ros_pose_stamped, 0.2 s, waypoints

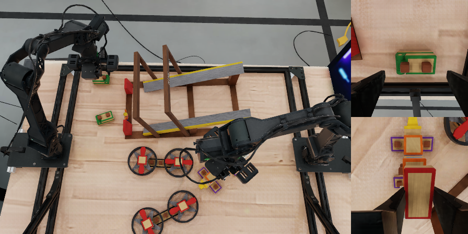R -53 -136 144, 1 0 -100, 77 64 0, 31. L 308 328 71, 0 0 -100, 0 100 0, 77. Camera -289 24 1029, 40 0 -92, 2 -100 1
right_pose: {position: {x: -0.0531, y: -0.1364, z: 0.1439}, orientation: {x: 0.424, y: 0.906, z: 0.000, w: 0.004}}
right_gripper: {position: 0.0309}
left_pose: {position: {x: 0.3076, y: 0.3279, z: 0.0705}, orientation: {x: 0.000, y: -1.000, z: 0.000, w: 0.000}}
left_gripper: {position: 0.0772}

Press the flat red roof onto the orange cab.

right_pose: {position: {x: -0.0581, y: -0.1361, z: 0.1420}, orientation: {x: 0.427, y: 0.904, z: 0.001, w: 0.004}}
right_gripper: {position: 0.0121}
left_pose: {position: {x: 0.3077, y: 0.3276, z: 0.0710}, orientation: {x: 0.004, y: -1.000, z: 0.000, w: -0.002}}
left_gripper: {position: 0.0771}
